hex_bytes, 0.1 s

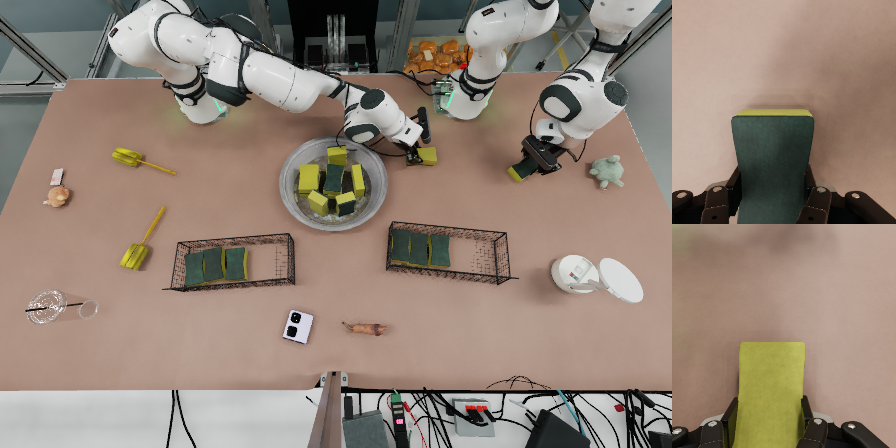R 298 905 598, 61 80 0, 1 0 -100, 52. L 690 905 543, 1 100 1, -47 -1 88, 50. Camera 931, -1 94 34, 100 1 0

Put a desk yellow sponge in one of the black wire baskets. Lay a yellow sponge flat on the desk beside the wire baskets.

8087F87C5800800800DDE8537EE75D8027FC7D5E56
